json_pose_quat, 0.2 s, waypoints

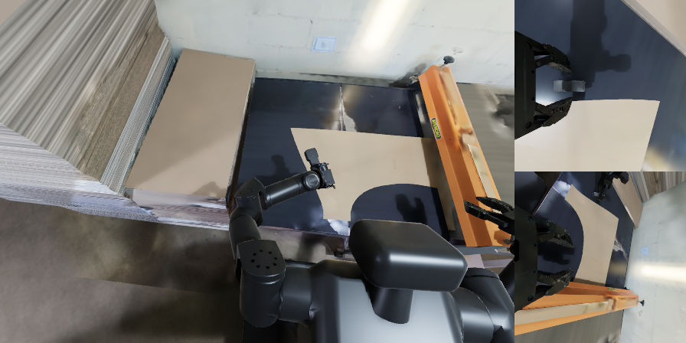R 365 -542 259, 71 26 -66, 35 -94 0, 54. L 489 40 24, 31 14 -94, 41 -91 0, 61. Camera 22 236 1054, 43 4 -90, 10 -99 0
{"right": {"position": [0.365, -0.542, 0.259], "rotation": [0.073, -0.897, -0.160, -0.407], "gripper": 0.054}, "left": {"position": [0.489, 0.040, 0.024], "rotation": [0.037, -0.963, -0.204, -0.170], "gripper": 0.061}}

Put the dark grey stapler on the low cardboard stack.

{"right": {"rotation": [0.072, -0.897, -0.160, -0.406], "gripper": 0.055}, "left": {"position": [0.488, 0.040, 0.023], "rotation": [0.037, -0.964, -0.204, -0.170], "gripper": 0.058}}
